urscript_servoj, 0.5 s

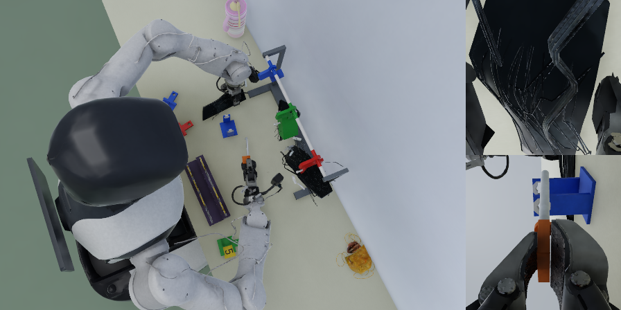R joints -40 -56 -7 -72 51 -36 16, 380 30 76, 33 94 -8, -1 -8 -100, 8. L joints 7 -51 25 -61 -25 20 -54, 440 335 17, -7 -1 -100, 8 -100 0, 71. Camera 193 -221 1330, 11 23 -97, 92 -40 1
servoj([-0.6965, -0.9697, -0.1142, -1.2557, 0.8942, -0.6250, 0.2792]) # right
rq_move(238) # right
servoj([0.1282, -0.8943, 0.4381, -1.0668, -0.4408, 0.3459, -0.9376]) # left
rq_move(103) # left

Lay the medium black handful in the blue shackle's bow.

rq_move(255) # right
servoj([0.1519, -0.9128, 0.4342, -1.0316, -0.4435, 0.3308, -0.9236]) # left
rq_move(106) # left
